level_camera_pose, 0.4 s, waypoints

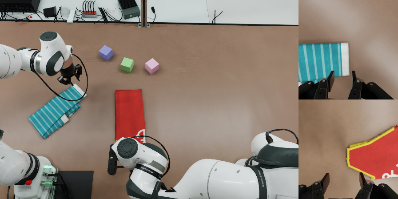R -51 1049 161, 1 100 0, 2 0 100, 65. L -394 1038 609, 2 100 -1, 73 0 69, 39. Camera 1145, 1 90 44, 100 -2 0
R487762290501600500502500600065 L401760402502600499573500569039

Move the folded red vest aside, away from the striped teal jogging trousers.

R481765291501600499499501600065 L402770405500600500570500571040
